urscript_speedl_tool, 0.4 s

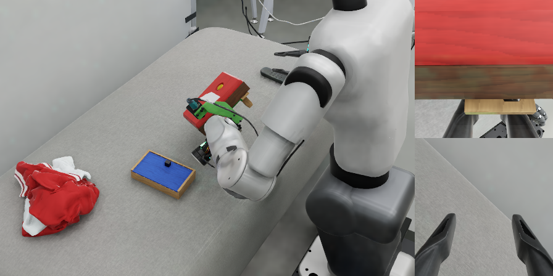R 189 765 1228, -99 -3 16, 14 -61 78, 40. L 36 823 1009, 0 65 76, 69 -55 47, 14. Camera 895, 0 64 77, 100 -1 0

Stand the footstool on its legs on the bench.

speedl(in_tool([-0.126, 0.061, -0.001, 0.07, -1.17, 0.78]), a=5) # right
rq_move(0) # right
speedl(in_tool([-0.003, -0.048, 0.052, 0.41, 0.73, 0.83]), a=5) # left
rq_move(255) # left
